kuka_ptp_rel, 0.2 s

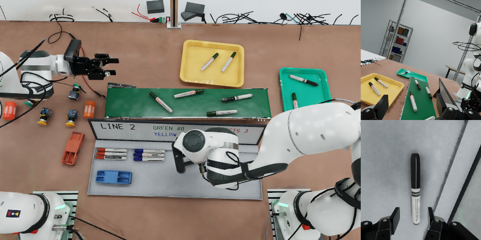R joints 19 16 45 -137 -28 137 -15, 200 -116 71, 3 -15 -99, 98 21 0, 48. L joints -4 27 3 -119 -91 90 126, 549 236 251, -1 -100 0, -94 1 33, 76. Camera 7 3 1092, 34 -3 -94, -1 -100 3

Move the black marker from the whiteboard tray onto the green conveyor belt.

R: GRIP(48.2)
L: PTP_REL {A1 -0.09, A2 0.09, A3 0.15, A4 0.11, A5 0.22, A6 -0.18, A7 0.16}
L: GRIP(76.1)
